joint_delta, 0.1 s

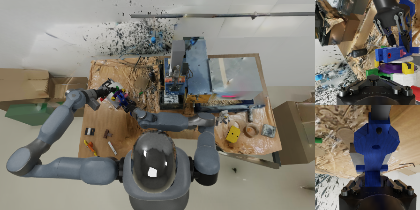R joints -12 77 -55 101 -110 25 -46, 464 236 119, 63 59 -50, -68 73 0, 34. L joints -43 -4 81 -110 10 -22 31, 507 266 235, 54 -51 -67, -42 53 -74, 0. Camera -16 -15 1283, 36 1 -93, -1 -100 -1

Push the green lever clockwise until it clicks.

R500500501500502502500484
